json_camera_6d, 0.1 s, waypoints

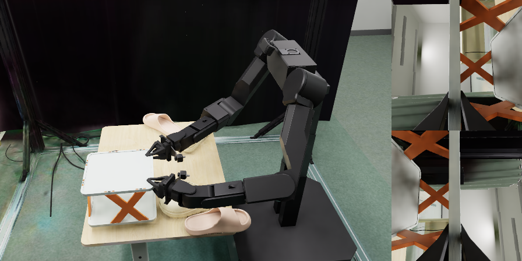R -191 103 1468, -77 35 -54, 1 -83 -55, 11. L -168 189 1340, -89 -26 38, -1 83 56, 11. Camera 1122, 0 -83 -56
{"right": {"position": [-0.191, 0.103, 1.468], "rotation": [0.639, 0.431, -0.637, 0.008, -0.832, -0.555], "gripper": 0.011}, "left": {"position": [-0.168, 0.189, 1.340], "rotation": [0.461, -0.493, 0.738, -0.007, 0.829, 0.559], "gripper": 0.011}}

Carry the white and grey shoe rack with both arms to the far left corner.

{"right": {"position": [-0.189, 0.126, 1.480], "rotation": [0.663, 0.428, -0.615, 0.006, -0.824, -0.567], "gripper": 0.000}, "left": {"position": [-0.172, 0.215, 1.351], "rotation": [0.417, -0.513, 0.750, 0.003, 0.826, 0.563], "gripper": 0.000}}
